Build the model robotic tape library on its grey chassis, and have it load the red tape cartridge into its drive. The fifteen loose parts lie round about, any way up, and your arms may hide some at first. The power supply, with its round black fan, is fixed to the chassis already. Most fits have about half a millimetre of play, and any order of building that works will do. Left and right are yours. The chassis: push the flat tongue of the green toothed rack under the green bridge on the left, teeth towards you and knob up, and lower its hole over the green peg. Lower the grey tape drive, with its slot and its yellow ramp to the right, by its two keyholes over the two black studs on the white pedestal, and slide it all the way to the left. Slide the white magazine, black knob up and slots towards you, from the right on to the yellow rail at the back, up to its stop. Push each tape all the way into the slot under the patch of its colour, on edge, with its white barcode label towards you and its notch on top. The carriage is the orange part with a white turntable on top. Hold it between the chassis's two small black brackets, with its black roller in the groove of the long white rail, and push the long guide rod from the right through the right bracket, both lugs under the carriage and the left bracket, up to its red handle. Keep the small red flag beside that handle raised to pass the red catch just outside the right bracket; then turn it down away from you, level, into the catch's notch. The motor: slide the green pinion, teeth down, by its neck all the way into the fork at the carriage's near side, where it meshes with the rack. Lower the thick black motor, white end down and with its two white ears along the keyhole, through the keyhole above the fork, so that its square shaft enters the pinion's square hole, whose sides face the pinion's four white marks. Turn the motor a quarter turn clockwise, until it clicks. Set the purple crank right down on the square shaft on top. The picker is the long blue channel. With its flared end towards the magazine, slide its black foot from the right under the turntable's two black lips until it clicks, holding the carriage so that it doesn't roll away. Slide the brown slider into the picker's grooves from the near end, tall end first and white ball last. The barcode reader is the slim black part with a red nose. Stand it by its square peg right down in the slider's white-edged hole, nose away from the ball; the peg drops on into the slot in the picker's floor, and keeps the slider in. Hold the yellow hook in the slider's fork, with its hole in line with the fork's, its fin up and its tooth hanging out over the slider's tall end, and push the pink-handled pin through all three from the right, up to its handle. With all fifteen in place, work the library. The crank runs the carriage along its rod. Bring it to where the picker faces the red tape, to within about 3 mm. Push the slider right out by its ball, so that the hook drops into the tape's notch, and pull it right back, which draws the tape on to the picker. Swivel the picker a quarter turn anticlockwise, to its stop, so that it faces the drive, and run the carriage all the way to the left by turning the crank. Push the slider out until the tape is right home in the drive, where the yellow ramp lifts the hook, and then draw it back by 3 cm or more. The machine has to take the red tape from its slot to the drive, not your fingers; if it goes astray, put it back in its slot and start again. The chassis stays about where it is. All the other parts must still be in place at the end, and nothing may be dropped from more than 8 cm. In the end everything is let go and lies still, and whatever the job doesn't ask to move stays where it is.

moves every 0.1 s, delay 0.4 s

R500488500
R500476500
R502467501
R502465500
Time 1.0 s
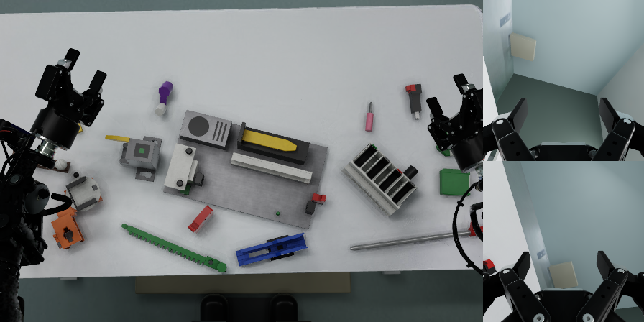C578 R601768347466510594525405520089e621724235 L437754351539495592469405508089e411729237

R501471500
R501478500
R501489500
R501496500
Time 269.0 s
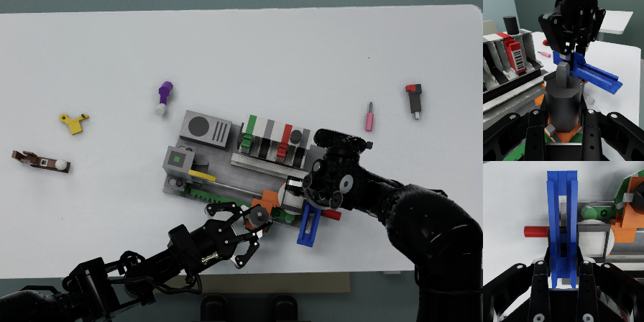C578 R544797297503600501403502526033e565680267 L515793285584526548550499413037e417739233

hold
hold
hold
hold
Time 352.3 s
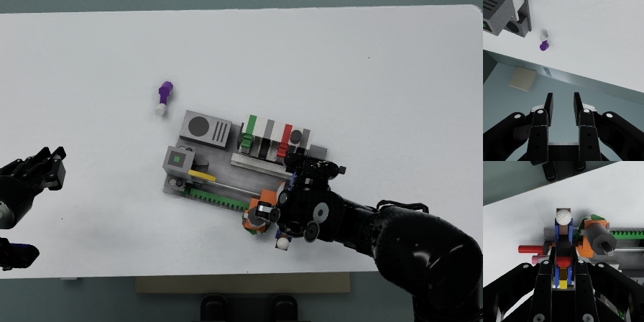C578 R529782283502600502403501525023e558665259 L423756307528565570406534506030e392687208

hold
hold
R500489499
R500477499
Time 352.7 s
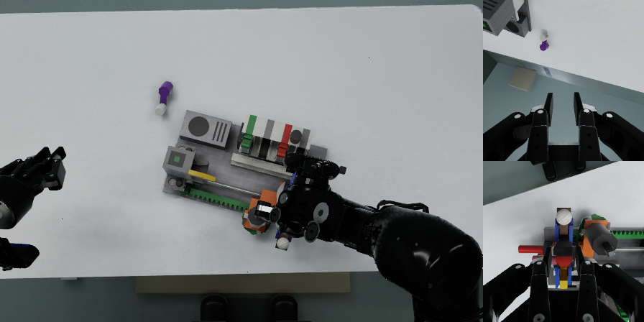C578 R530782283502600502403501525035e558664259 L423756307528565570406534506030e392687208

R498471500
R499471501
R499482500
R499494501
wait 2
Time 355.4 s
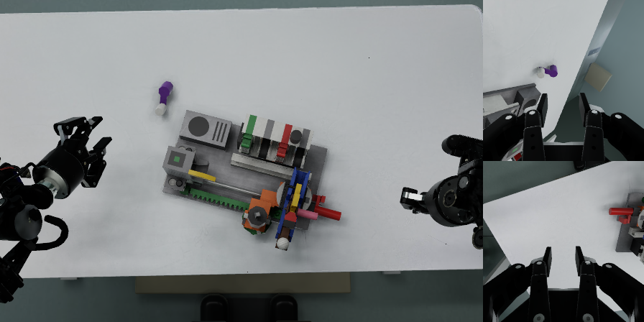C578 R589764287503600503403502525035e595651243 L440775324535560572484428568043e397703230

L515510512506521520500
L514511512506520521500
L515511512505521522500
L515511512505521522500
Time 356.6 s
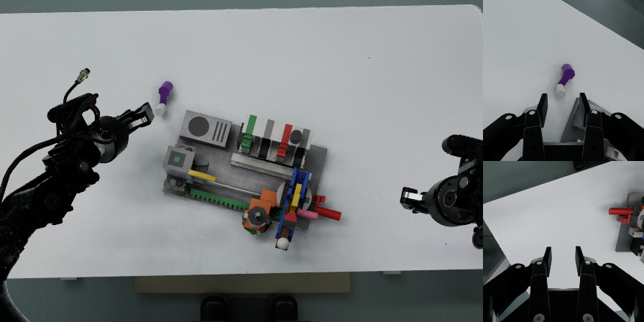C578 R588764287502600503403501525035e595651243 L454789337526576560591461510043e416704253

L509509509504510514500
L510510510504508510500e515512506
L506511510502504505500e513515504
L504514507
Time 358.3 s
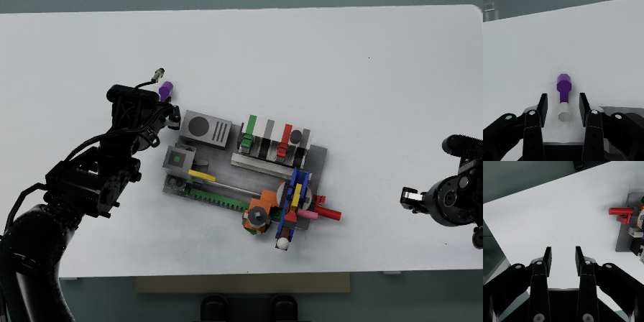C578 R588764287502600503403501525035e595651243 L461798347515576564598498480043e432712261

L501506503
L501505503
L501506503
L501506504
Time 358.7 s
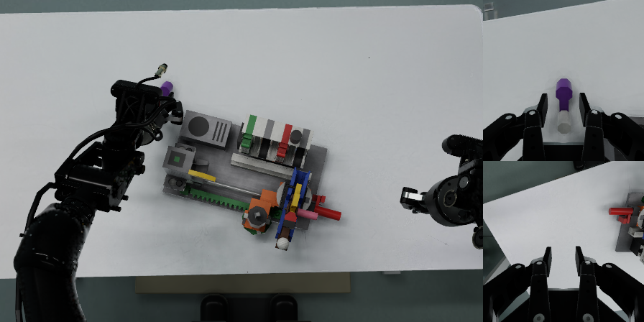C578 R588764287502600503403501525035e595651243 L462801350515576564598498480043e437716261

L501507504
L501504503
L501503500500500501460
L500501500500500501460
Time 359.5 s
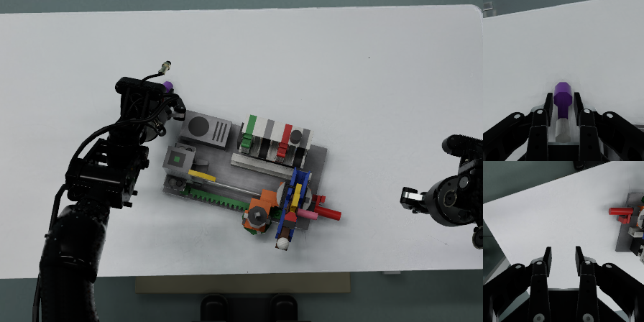C578 R588764287502600503403501525035e595651243 L463805352514576564598498480024e443720261

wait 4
L499490500
L499479500
L499467503
L499462503
L499475503
L499489503
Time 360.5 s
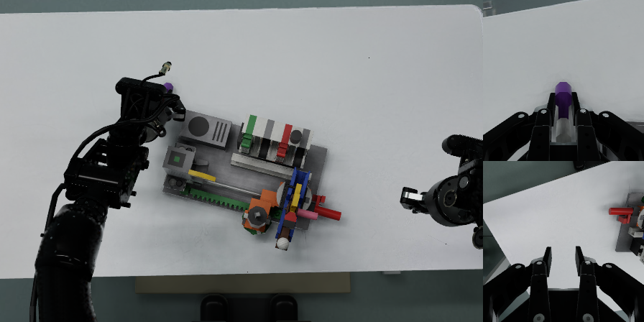C578 R588764287502600503403501525035e595651243 L463802351514576563598498479024e440717262

hold
hold
hold
hold
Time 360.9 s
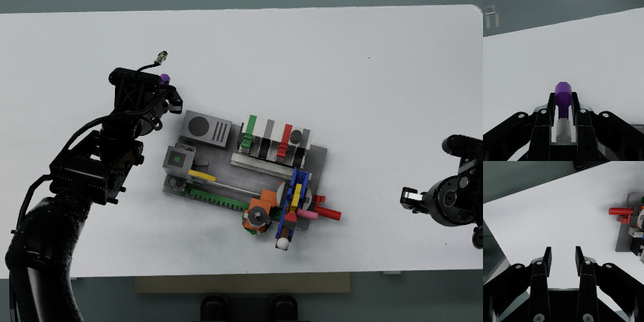C578 R588764287502600503403501525035e595651243 L462792352514576564598498480023e435710262

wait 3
L496495492
L491489484500502500490
L480482472501504500490
L470479463501504501490
L464482455500504500490
L463483452500505500490
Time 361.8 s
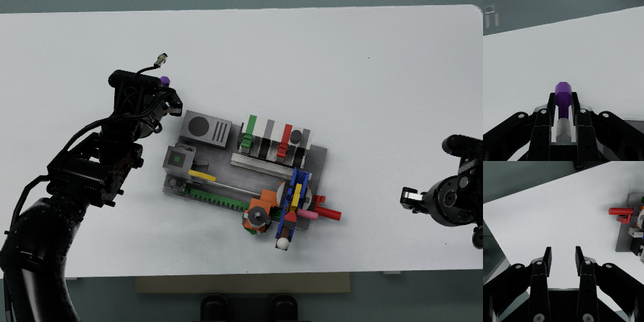C578 R588764287502600503403501525035e595651243 L462790348516576563598498478024e430706260

L463489449500505500490
L463491450501505500490
L463498448500505500490
L463501448500505500490
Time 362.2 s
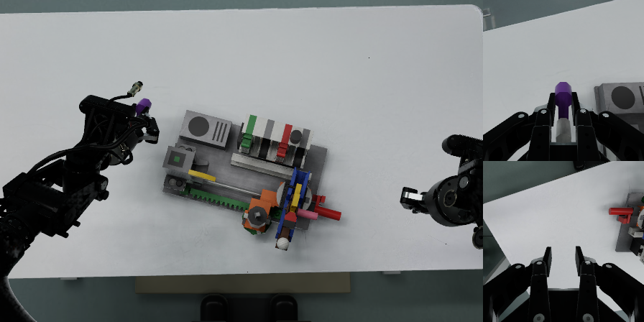C578 R588764287502600503403501525035e595651243 L450784330521576562595498470024e413696250

L464508448500505500490
L464512448500504499490
L466517450499504500490
L468519454499504500490
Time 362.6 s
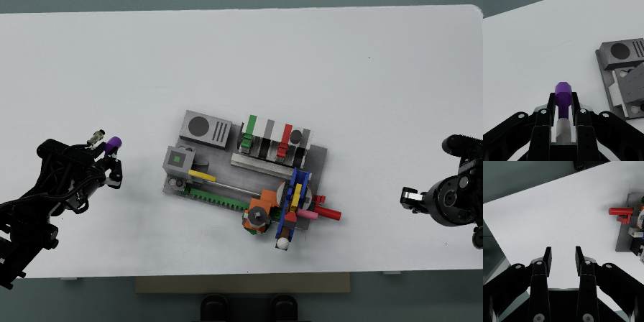C578 R588764287502600503403501525035e595651243 L437782310527575560592499460024e401689234

L473520462499503500490
L477522467499502501490
L487525478
L493528487
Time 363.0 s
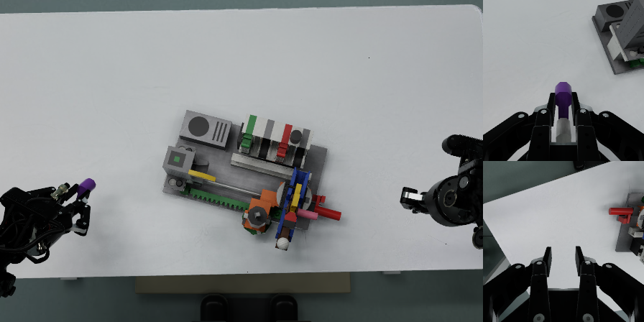C578 R588764287502600503403501525035e595651243 L424787291532575558588498453024e395688222

L500524494
L501520496
L501511498
L501504499
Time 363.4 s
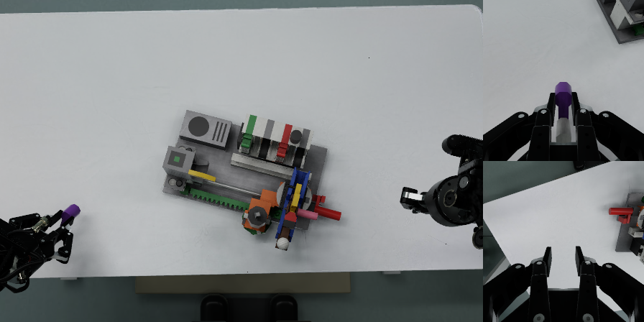C578 R588764287502600503403501525035e595651243 L417796282533575558588499452024e394691221

hold
hold
L500504500
L500507500
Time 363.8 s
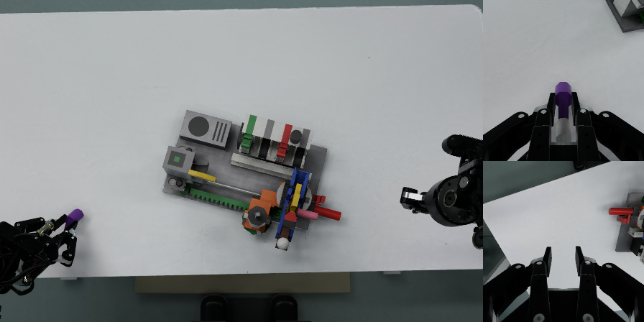C578 R588764287502600503403501525035e595651243 L417801281533575557588499452024e395695225

L501506499
L501506499499501500490
L500507500
L501506500
L502503499
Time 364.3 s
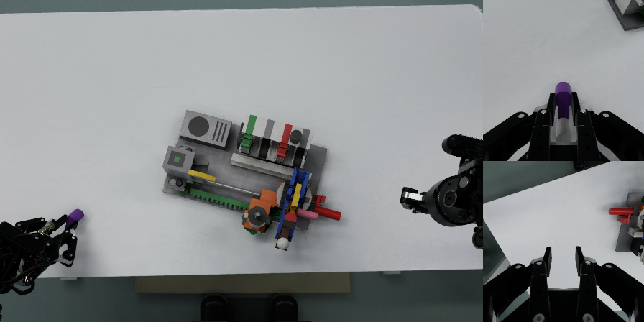C578 R588764287502600503403501525035e595651243 L417803281533575557587499452024e395696226

hold
hold
hold
L501500500500500499515
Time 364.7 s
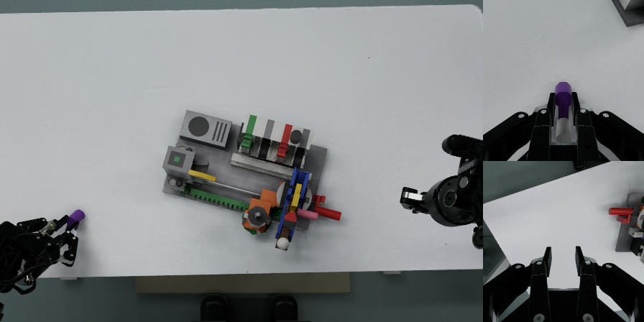C578 R588764287502600503403501525035e595651243 L417804281533576556587499451024e396697227

L500500500500500499515
L500501500500500500512
hold
hold
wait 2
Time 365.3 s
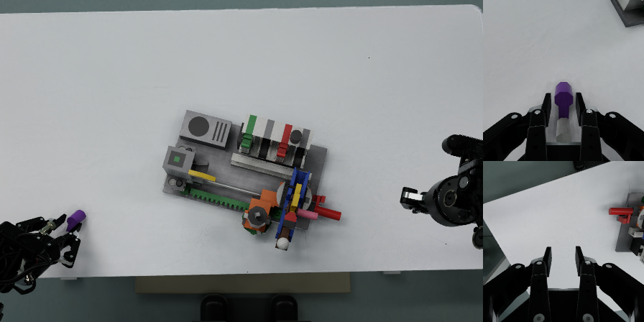C578 R588764287502600503403501525035e595651243 L417804281533576556587498451037e396697227

L497491493
L493483487
L487479485
L487478486
L491486492
L495494499
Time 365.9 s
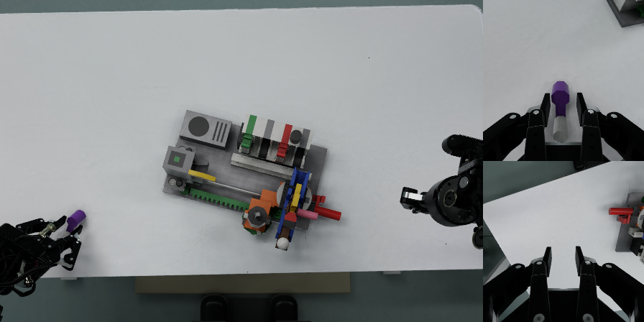C578 R588764287502600503403501525035e595651243 L417802279534576556587497450037e395695224

hold
hold
hold
L500501502495500503507
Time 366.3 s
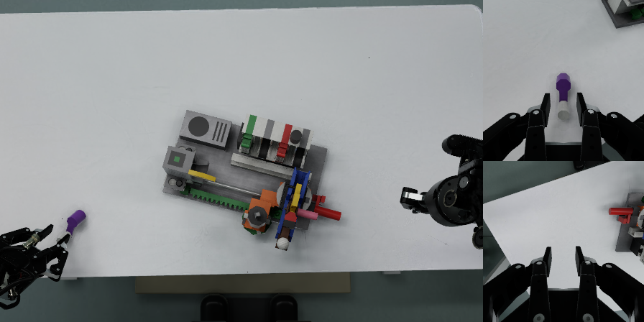C578 R588764287502600503403501525035e595651243 L414796275533576556587498451037e394690218

L502502504491500505507
L505499512486500509500
L506499515480500512500
L511496521480501512500
L511498520480502512500
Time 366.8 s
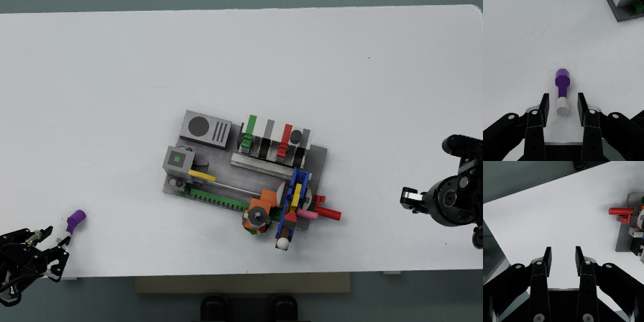C578 R588764287502600503403501525035e595651243 L414797275530581550587497451043e394689220

L510499518482502511500
L509499517484502510500
L507500514486502508500
L507500512489501506500
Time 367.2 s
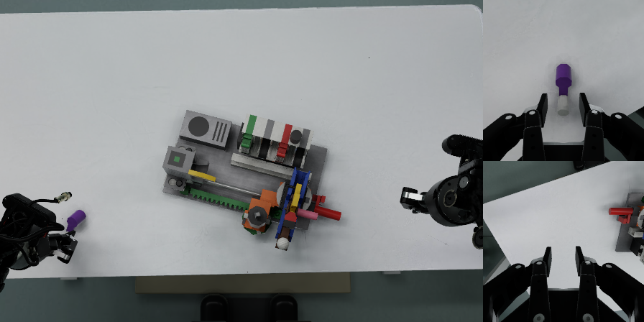C578 R588764287502600503403501525035e595651243 L416798279513597520588498453043e398687229

L505501508492501505500
L505502507494501504500
L503501504497500502500
L502501502
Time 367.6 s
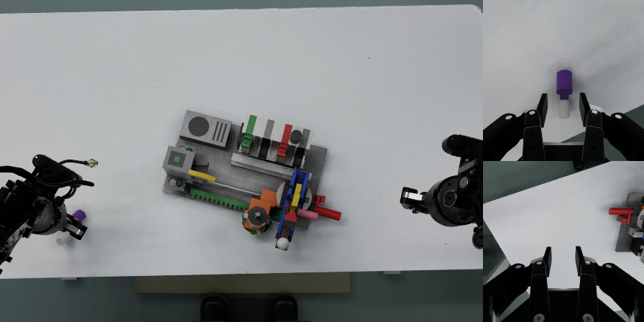C578 R588764287502600503403501525035e595651243 L418798283500600498588499453043e407688243

hold
hold
L500508500
L499515499
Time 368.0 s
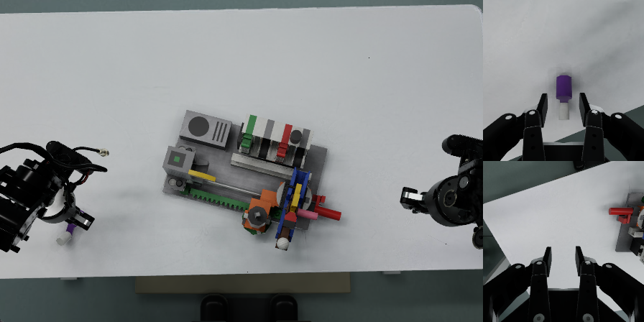C578 R588764287502600503403501525035e595651243 L419798285497600494588500452043e411690249

L500516499
L500513499
L500510500
L500506500e506500506
L501505500e507499506
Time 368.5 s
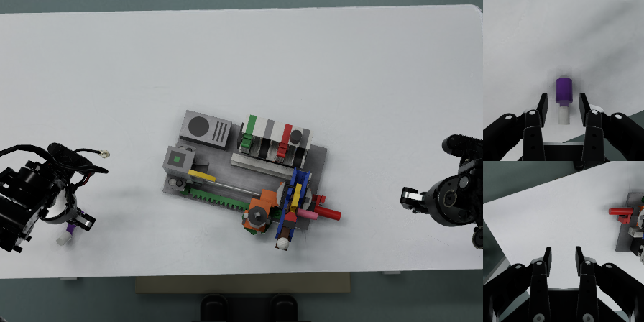C578 R588764287502600503403501525035e595651243 L419803285497600493588500453043e412692249

L501505502
L501507502
L500508500
L500506499
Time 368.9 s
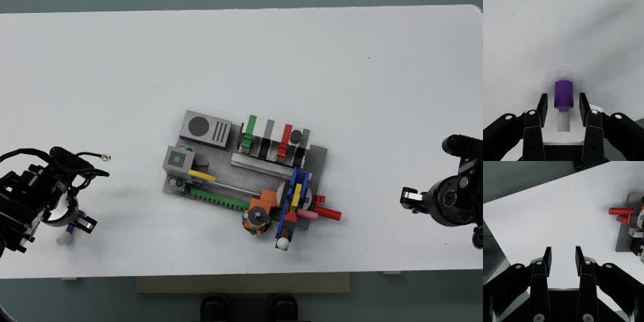C578 R588764287502600503403501525035e595651243 L419806284497600493588500453043e413694251

L500502500500500500460
L501501500500500500460
L501500501500500500470
L500500501500500500476
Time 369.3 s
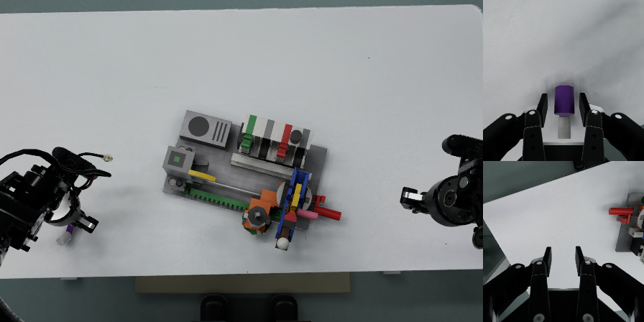C578 R588764287502600503403501525035e595651243 L419808284497600493588500453044e414695252

L500500501500500499476
L500500500500500499476
hold
hold
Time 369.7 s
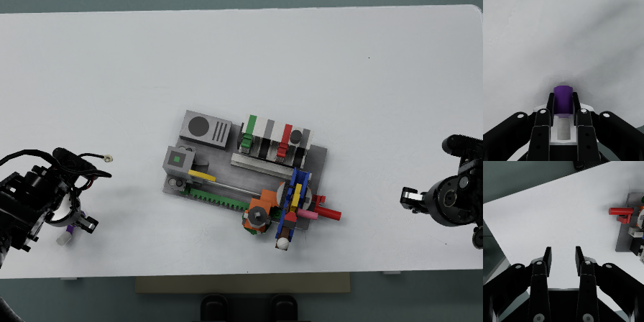C578 R588764287502600503403501525035e595651243 L419809284497600493588500453025e414695252

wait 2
L500490500
L500479500
L500469502
L500465502
L500477503
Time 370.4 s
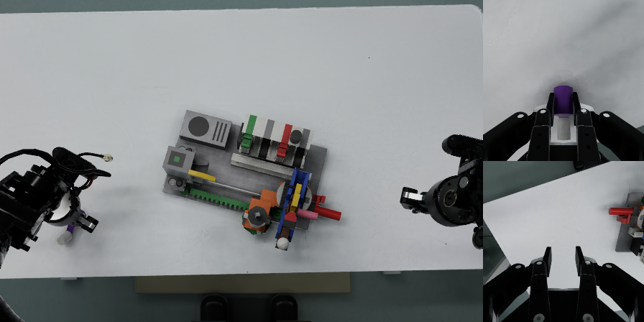C578 R588764287502600503403501525035e595651243 L419808284498600493588499453025e414693251

L501492503
hold
hold
hold
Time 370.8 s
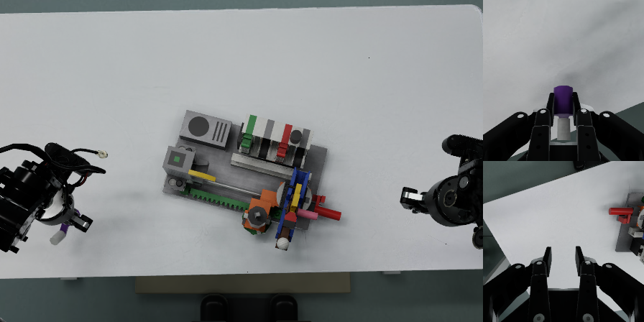C578 R588764287502600503403501525035e595651243 L419796285497600493588499453025e412687249

L510497501501498497490
L520495504501497494490
L533490508503494489490
L543488510504492486490
L545485512504491484490e499494497
L544484512504489482490e499495497
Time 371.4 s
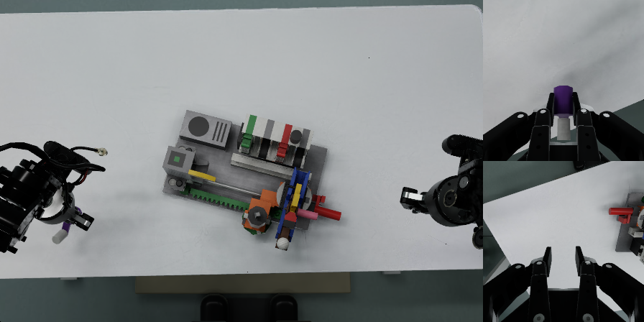C578 R588764287502600503403501525035e595651243 L422796285502600494589496455025e411686248

L542482512504488482490
L540481511503487482490
L536479511502485481490
L533479510501484481490
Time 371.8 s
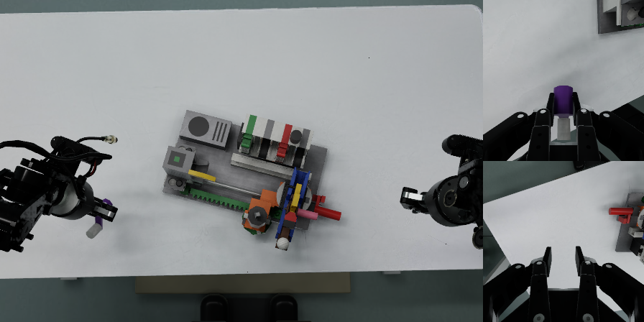C578 R588764287502600503403501525035e595651243 L441790289526597501591476467025e410685246

L530478510500483481490
L527478509499482482490
L523479509497480482490
L522479508496479482490
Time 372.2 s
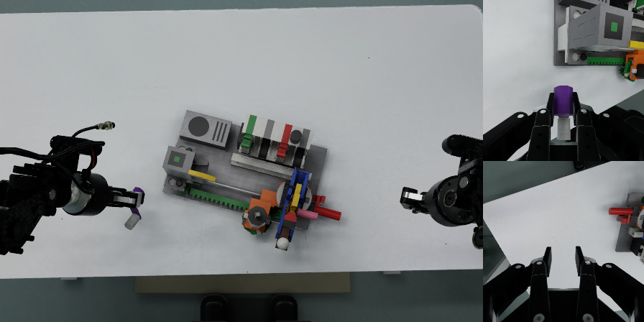C578 R588764287502600503403501525035e595651243 L457782293550586512586451486025e408685243

L520481507493479484490
L519483506491479484490
L518485506489478485490
L518488503487478485490
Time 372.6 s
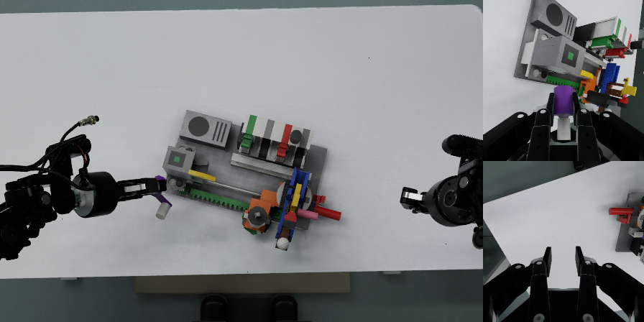C578 R588764287502600503403501525035e595651243 L468773297566570526570430512025e405685240

L519490502485479487490
L519493500483480488490
L523495498481482489490e502505505
L525498496479483490490
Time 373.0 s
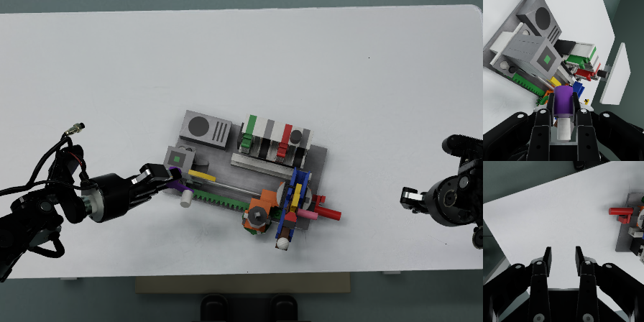C578 R588764287502600503403501525035e595651243 L476766299571560538543421544025e403686238

L526502492478485491490
L528503489477487491490
L532503487477489493490
L534503485477490494490
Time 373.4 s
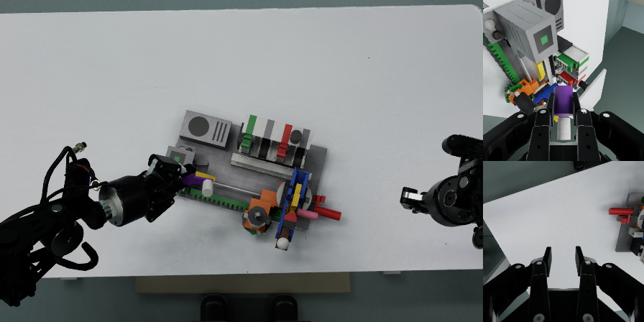C578 R588764287502600503403501525035e595651243 L484765299568560542513434574025e404687240

L536502482478492494490
L535503480479494495490
L533503482482496496490
L531502483485497497490
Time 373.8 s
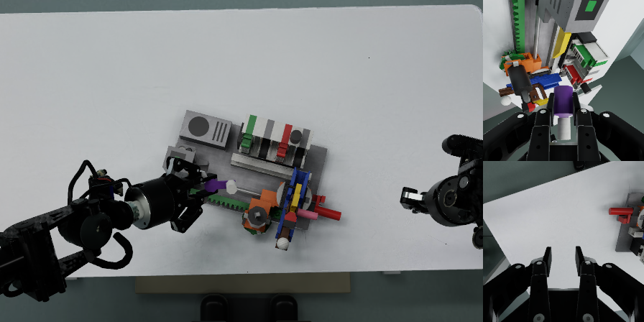C578 R588764287502600503403501525036e595651243 L495766294567567533490464593025e409689246

L525506485488498498490
L520509489491499498490
L511513495496500499490
L504514499
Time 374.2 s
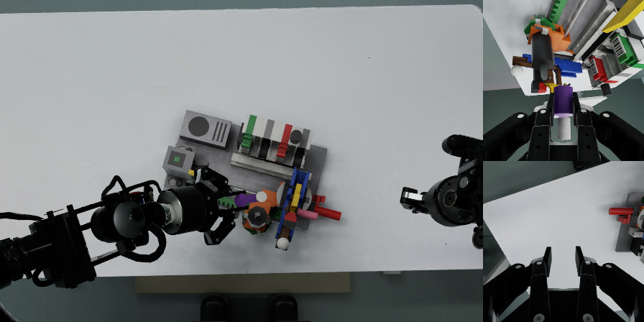C578 R588764287502600503403501525035e595651243 L508767286569570519480492598025e415691252

L501509500
L501503500
hold
hold
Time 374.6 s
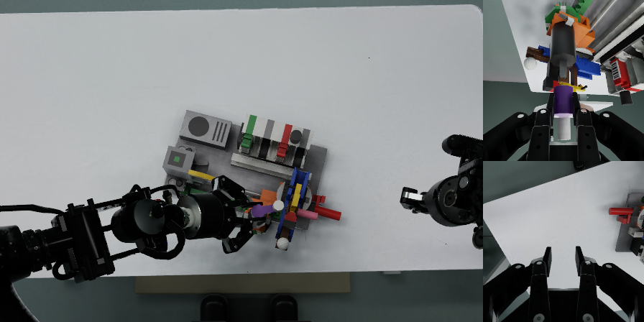C578 R588764287502600503403501525035e595651243 L513772283570570515480499598025e419694255

L501503501
L500506501
L500508500
L500508501
L500508500
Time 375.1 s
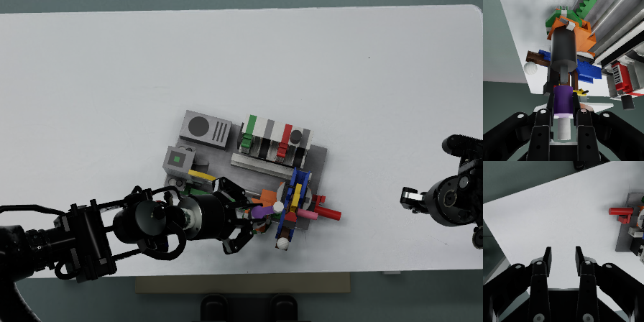C578 R588764287502600503403501525035e595651243 L513773283570570515480499598025e419696256

L500507500
L500504500
hold
hold
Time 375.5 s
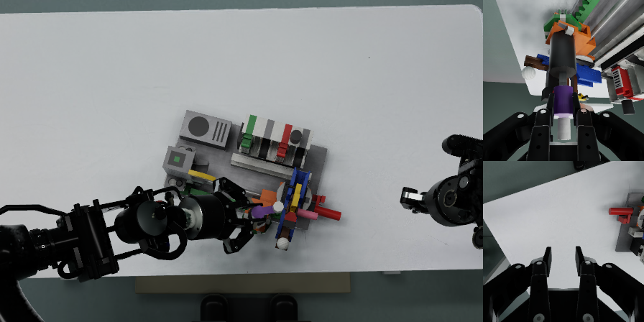C578 R588764287502600503403501525036e595651243 L513776283570570515480499598025e420697256

hold
L500503500
L500506500
L500506500
L500506500
L500506500
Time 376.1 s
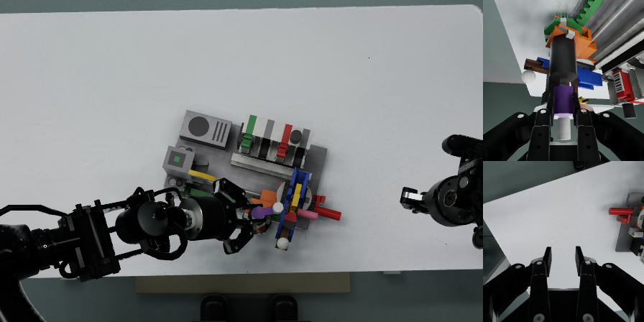C578 R588764287502600503403501525036e595651243 L513777283570570515480499598025e420698256

L500506500
L500503500
hold
hold
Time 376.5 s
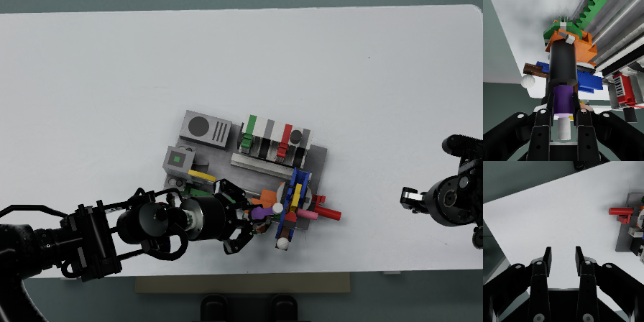C578 R588764287502600503403501525036e595651243 L513780283570570515480499598025e421699257

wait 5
L499501500500500501514
L499501500500500501514
L499501500500500501511
L501498500
L501498500
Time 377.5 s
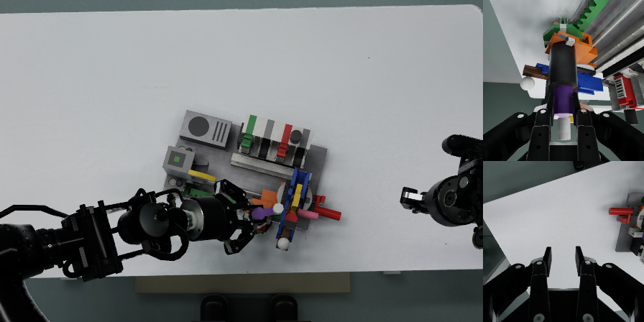C578 R588764287502600503403501525036e595651243 L514780283570570515480499598026e421700257

hold
hold
L493491498
L485484497
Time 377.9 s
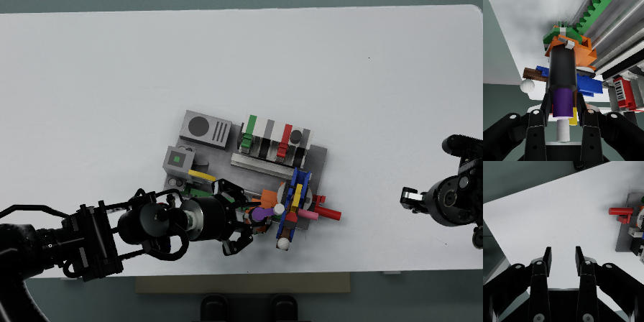C578 R588764287502600503403501525036e595651243 L513780283569571515480499598037e420699256

L480480498
L479480498
L487488500
L495496501
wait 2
